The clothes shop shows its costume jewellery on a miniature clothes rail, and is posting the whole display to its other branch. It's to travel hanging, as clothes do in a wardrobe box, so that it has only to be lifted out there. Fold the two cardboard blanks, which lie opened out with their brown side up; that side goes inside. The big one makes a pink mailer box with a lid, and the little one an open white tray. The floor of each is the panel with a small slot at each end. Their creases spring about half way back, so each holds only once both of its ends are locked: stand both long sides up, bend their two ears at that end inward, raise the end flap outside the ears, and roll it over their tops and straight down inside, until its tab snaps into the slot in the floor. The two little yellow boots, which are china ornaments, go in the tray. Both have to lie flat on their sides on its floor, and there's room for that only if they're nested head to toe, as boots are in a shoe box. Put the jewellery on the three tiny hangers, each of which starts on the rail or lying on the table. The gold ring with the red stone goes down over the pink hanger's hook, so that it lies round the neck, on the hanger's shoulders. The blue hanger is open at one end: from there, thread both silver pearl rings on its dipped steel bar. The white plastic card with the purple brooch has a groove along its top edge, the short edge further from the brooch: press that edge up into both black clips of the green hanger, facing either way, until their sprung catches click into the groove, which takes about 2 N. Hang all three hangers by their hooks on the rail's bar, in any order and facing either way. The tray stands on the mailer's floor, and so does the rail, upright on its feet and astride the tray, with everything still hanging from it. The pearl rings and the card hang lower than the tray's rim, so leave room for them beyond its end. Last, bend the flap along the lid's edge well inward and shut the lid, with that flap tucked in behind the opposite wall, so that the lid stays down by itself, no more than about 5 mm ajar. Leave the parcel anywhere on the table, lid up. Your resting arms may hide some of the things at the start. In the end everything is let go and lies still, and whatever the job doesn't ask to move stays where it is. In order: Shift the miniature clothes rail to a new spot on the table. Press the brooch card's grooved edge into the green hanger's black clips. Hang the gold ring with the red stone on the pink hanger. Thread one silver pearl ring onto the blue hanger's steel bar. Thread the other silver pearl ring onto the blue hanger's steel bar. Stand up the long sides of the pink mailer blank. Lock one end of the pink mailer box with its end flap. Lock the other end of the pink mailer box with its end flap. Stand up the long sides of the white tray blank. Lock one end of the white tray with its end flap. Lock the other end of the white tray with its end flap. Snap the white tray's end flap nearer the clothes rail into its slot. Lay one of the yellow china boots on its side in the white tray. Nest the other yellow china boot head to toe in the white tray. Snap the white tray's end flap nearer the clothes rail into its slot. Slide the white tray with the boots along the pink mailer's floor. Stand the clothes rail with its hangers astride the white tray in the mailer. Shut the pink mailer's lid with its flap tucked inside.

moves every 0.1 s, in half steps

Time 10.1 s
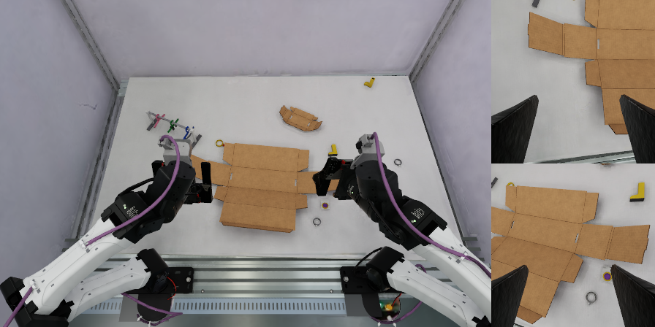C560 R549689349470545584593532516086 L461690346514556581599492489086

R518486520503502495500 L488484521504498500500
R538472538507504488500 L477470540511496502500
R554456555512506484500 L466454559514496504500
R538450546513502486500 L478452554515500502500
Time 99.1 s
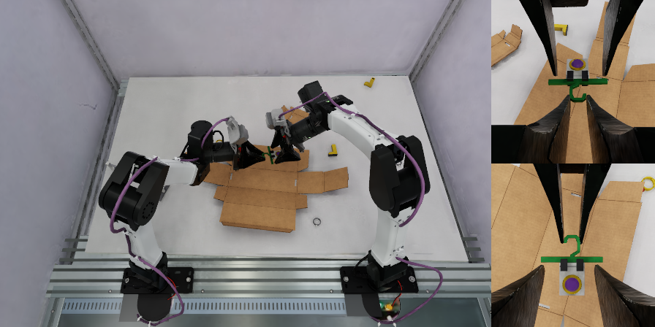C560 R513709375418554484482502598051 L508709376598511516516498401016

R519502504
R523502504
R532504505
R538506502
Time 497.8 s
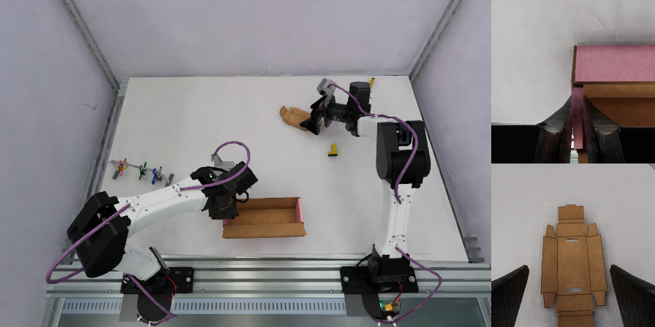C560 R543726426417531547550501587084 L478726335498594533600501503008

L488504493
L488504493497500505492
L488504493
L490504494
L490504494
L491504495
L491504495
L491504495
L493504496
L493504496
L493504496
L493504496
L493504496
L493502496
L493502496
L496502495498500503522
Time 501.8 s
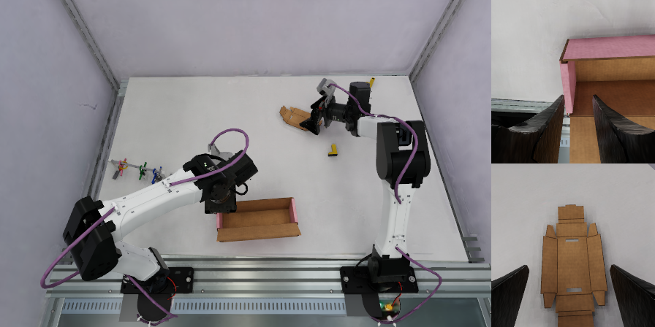C560 R543726426417531547550501587084 L477713335495595532600504503029

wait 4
R503506502494498503500
R505514503490496506500
R507518504483496509500
R509526505480494511500
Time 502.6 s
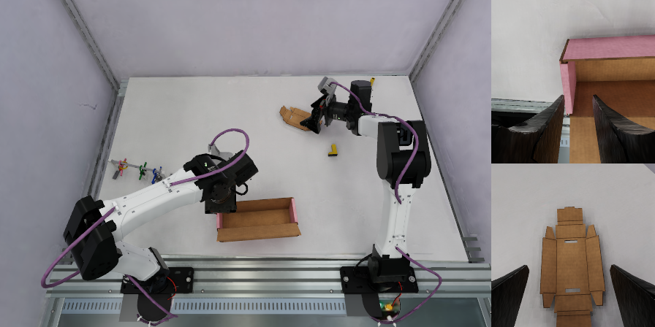C560 R544724427417530547550502587084 L477713335495595532600504503029

R507538504474494513500
R505556499470492512500
R502560492471492511500
R502552489477494507500
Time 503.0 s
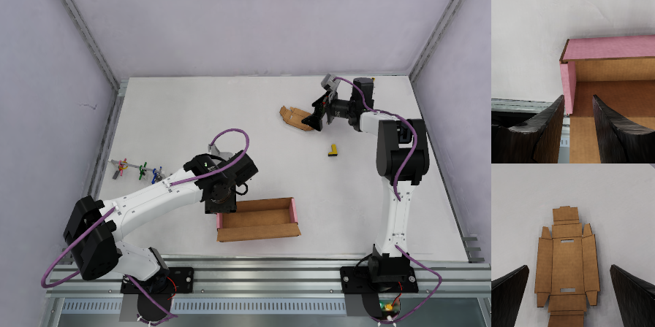C560 R545725429415529544548509587084 L477713335495595532600504503029

R500548488483494506500
R500550493486496504500
R499558495486496504500
R500564496487496502500
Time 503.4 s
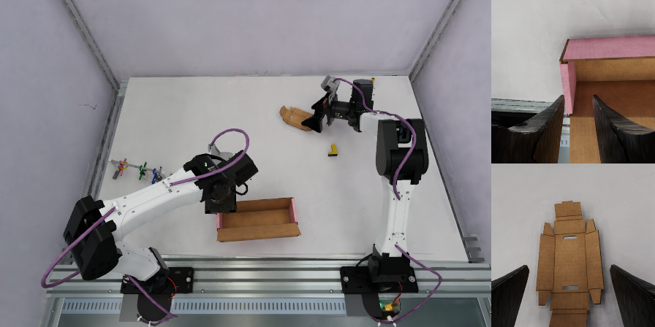C560 R545727428414529543547512587084 L477713335495595532600504503029

R500558496489496503500
R499546497492496502500
R501534498494498503500
R499530497495498504500
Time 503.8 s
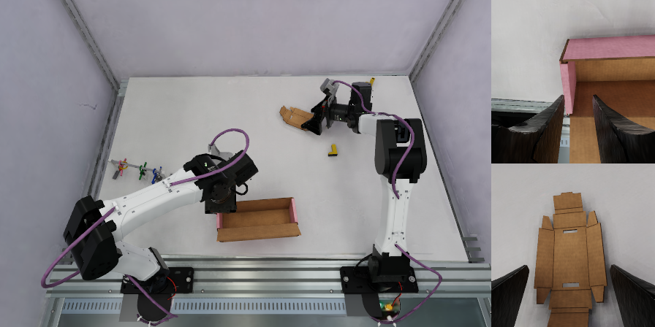C560 R545731427414530542547514587084 L477713335495595532600504503029

R497530494495496504500
R496532491494496503500
R495534485492496502500
R496532486492498502500
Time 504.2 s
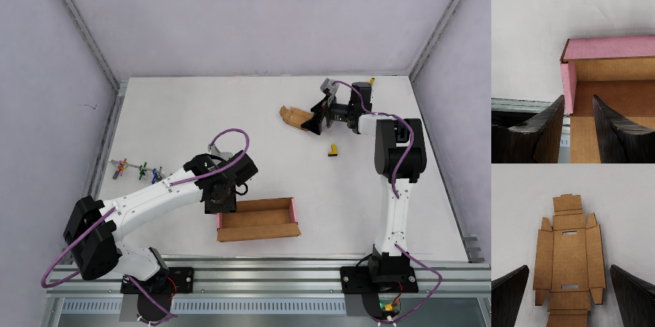C560 R544731428414529542547513587084 L477713334495595532600504503029

R496532486492498502500
R496534486498498499500
R496534486503498495500
R496534486508498493500
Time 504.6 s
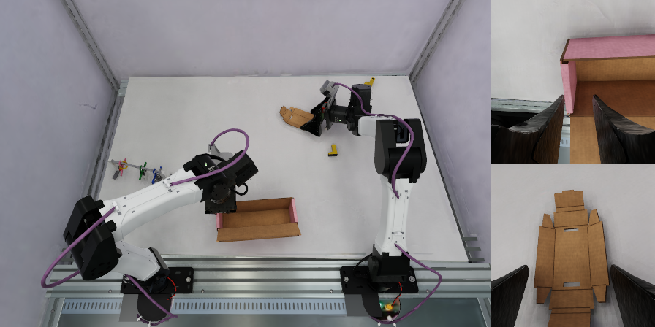C560 R545732427414529542547513587084 L477713334495595532600504503029

R496530491512498491500
R496524495518498490500
R496520500521500487500
R497516501516500488500
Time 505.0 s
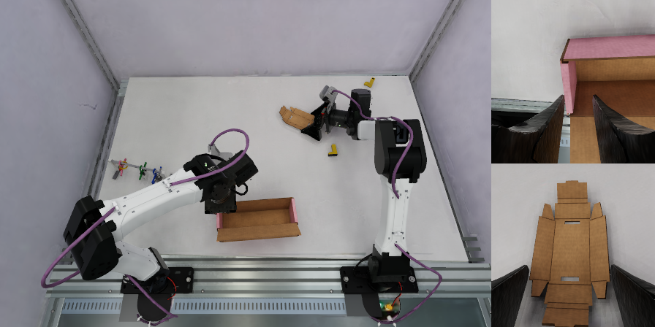C560 R545735426414529543546506589084 L477713334495595532600504503029

R499512502511502490500
R497510501504502493500
R496510500501502494500
R494510499
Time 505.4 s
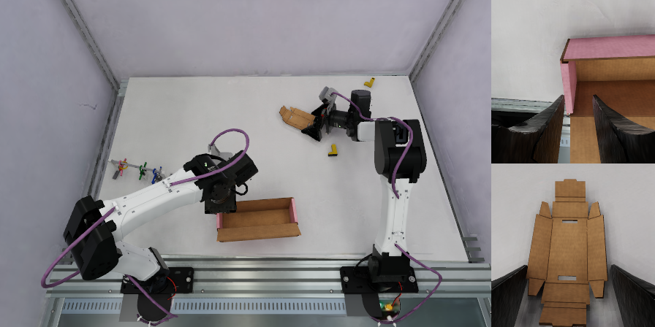C560 R545735426415529544546503588084 L477713334495595532600504503029

R495510497
R495508497
R496508495
R498508496
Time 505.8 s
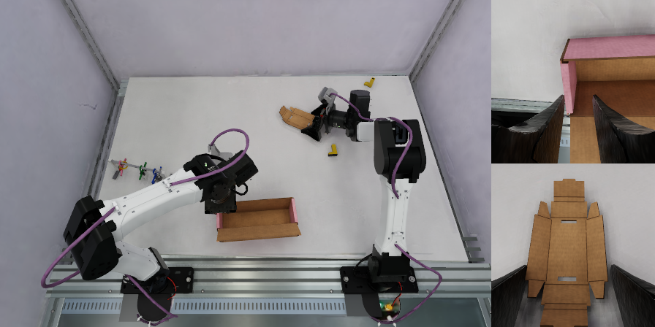C560 R545735426416530545547501588084 L477713334495595532600504503029

R498508496
R498506496
R499508495
R499508495
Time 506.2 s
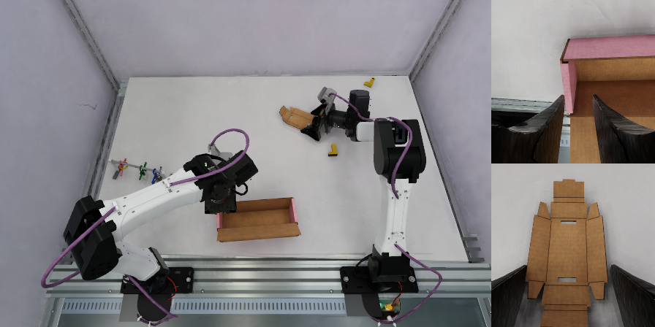C560 R545735426416530545547500588084 L477713334495595532600504503029

R499506495
R499506495
R499506495
R499508495
R499508495
R499508495497500501460
